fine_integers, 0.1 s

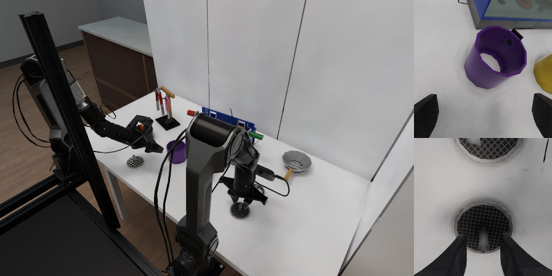R 250 -287 44, 5 0 -100, 7 -100 0, 33. L 235 115 86, 65 -36 -67, -16 -92 35, 92. Camera -252 -534 764, 61 48 -63, 62 -78 0
25043,-28653,4383,31382,1161,783,3325,23537,11486,8552,25584,-324,10063,9194

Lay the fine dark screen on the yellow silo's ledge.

25025,-28779,4319,31423,1065,525,3436,19210,15997,8334,27441,-4056,6277,9258
